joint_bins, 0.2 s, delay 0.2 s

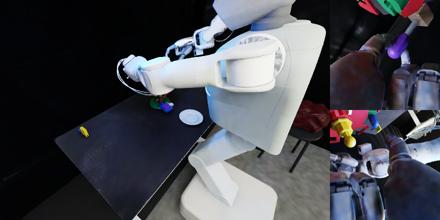R joints 148 -32 -67 120 -31 -35 1, 444 -40 304, 12 60 -79, -99 0 -15, 61, tips -54 -59 203, -53 -134 204, -26 -75 100, -5 -78 93, 13 -85 83. L joints 82 -18 3 43 -69 8 9, 650 0 204, 1 -71 -70, 100 1 1, 19, tips -42 82 194, -42 110 195, -25 77 99, -4 79 94, 15 84 84. Camera -80 660 622, 51 -60 -62, -77 -64 0

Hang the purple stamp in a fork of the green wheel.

128 128 128 128 128 128 128 167 128 128 128 128 128 128 128 128 128 128 128 128 128 128 128 127 124 128 135 128 127 125 0 128 128 128 128 128 128 128 128 128 128 128 128 128 128 128
